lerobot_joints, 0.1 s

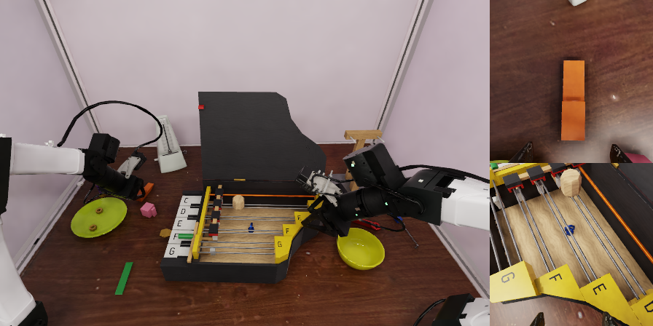R joints 39 67 46 -26 -16 -16, 228 -160 159, 35 63 -70, 87 -49 0, 44. L joints -6 106 66 -21 6 10, 433 341 46, 46 -15 -87, -30 -95 1, 61. Camera -163 -8 630, 78 -1 -62, -2 -100 -1
{"right_j1.pos": 38.8, "right_j2.pos": 66.5, "right_j3.pos": 46.4, "right_j4.pos": -26.2, "right_j5.pos": -16.0, "right_j6.pos": -15.9, "right_grip.pos": 46, "left_j1.pos": -5.8, "left_j2.pos": 105.5, "left_j3.pos": 66.2, "left_j4.pos": -21.4, "left_j5.pos": 6.2, "left_j6.pos": 10.2, "left_grip.pos": 65}

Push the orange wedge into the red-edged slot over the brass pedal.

{"right_j1.pos": 38.8, "right_j2.pos": 66.5, "right_j3.pos": 46.4, "right_j4.pos": -26.2, "right_j5.pos": -16.0, "right_j6.pos": -15.9, "right_grip.pos": 47, "left_j1.pos": -6.8, "left_j2.pos": 108.7, "left_j3.pos": 65.4, "left_j4.pos": -17.1, "left_j5.pos": 4.9, "left_j6.pos": 9.9, "left_grip.pos": 64}
